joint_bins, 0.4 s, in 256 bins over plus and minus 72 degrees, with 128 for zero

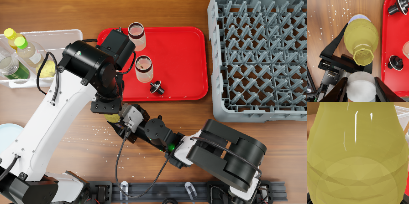R joints 58 111 30 68 1 -1, 236 134 93, 51 83 -23, 85 -52 1, 64. L joints -28 90 93 -92 -1 -115, 233 121 231, 2 -1 -100, 100 -6 2, 29. Camera 18 5 889, 31 1 -95, -1 -100 -2

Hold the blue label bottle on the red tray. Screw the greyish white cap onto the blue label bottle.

128 128 128 128 128 128 61 132 128 124 130 128 128 0
